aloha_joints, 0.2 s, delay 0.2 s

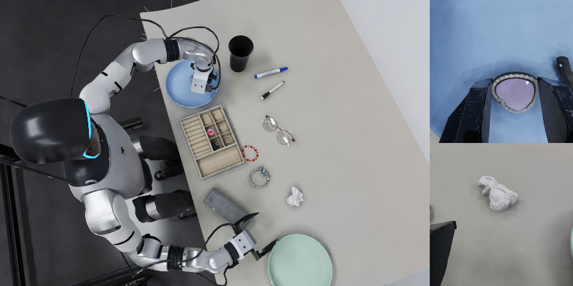R joints -9 -35 -16 16 19 6 39, 373 -282 88, 94 29 -21, 32 -94 13, 83. L joints -74 54 -89 52 -5 -31 -71, 324 254 21, -3 1 -100, -89 46 3, 28. Camera 241 -213 913, 7 25 -97, 97 -26 0
[-1.287, 0.948, -1.559, 0.908, -0.079, -0.533, -1.247, 0.34, -0.152, -0.618, -0.278, 0.275, 0.325, 0.111, 0.674, 1.00]

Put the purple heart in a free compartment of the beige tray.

[-1.419, 0.950, -1.544, 0.698, -0.089, -0.490, -1.345, 0.25, -0.152, -0.618, -0.278, 0.275, 0.325, 0.111, 0.674, 1.00]
